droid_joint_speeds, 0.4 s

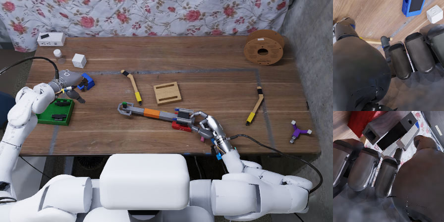R joints -45 -64 -69 -86 9 47 -43, 441 -143 97, 26 93 -24, -96 27 0, 26, tips -53 -145 234, -50 -179 234, -23 -145 131, -4 -146 130, 13 -153 123. L joints 70 61 -20 -121 27 -7 -44, 495 328 225, 1 -1 -100, 100 2 1, 55, tips -66 141 220, -66 206 219, -29 158 121, -10 158 117, 5 162 110. Camera -166 -42 1252, 50 1 -87, 1 -100 0

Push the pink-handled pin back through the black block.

[0.08, -0.30, 0.05, 0.08, -0.24, 0.13, 0.13, 0.69, 0.000, 0.000, 0.000, 0.000, 0.000, 0.000, 0.000, 0.000, 0.000, 0.000, 0.000, 0.000, 0.000, 0.000, 0.000, 0.00, 0.00, 0.00, 0.00, 0.00, 0.00, 0.00, 0.39, 0.000, 0.000, 0.000, 0.000, 0.000, 0.000, 0.000, 0.000, 0.000, 0.000, 0.000, 0.000, 0.000, 0.000, 0.000]
